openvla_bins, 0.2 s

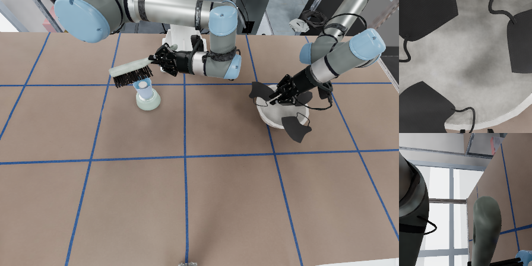R -176 -278 628, -94 -21 29, 17 44 88, 14. L 309 -141 698, -46 32 83, -12 90 -41, 29. Camera 703, 5 -41 -91

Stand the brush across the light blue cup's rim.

128 132 139 128 128 128 1 128 128 128 128 128 128 86
